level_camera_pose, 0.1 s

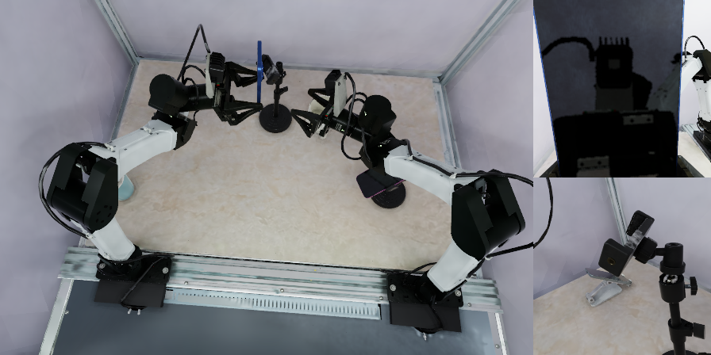R 103 636 457, -84 7 53, 53 22 82, 91. L -14 526 407, 98 -21 -4, -3 4 -100, 72. Camera 883, 1 93 37, 100 -1 0
R526659364416507553553522582091 L496632352598479496497504400072

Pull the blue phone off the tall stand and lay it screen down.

R525630351404482523521515597092 L498634352598479499499498400031
